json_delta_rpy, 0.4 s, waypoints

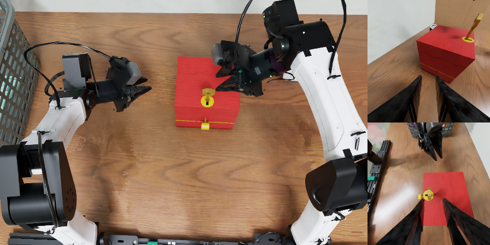R 367 -58 249, 2 71 -71, 100 -4 -1, 34. L 413 137 151, 38 -82 -42, -91 -42 0, 26. Camera 27 26 893, 35 1 -94, 0 -100 -1

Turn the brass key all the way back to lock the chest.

{"right": {"position": {"x": -15.0, "y": 10.0, "z": -25.0}, "rotation": {"roll": 0.2, "pitch": -0.6, "yaw": 0.8}, "grip": 0.38}, "left": {"position": {"x": -0.8, "y": -0.3, "z": -0.6}, "rotation": {"roll": 0.2, "pitch": -0.5, "yaw": 0.2}, "grip": 0.28}}
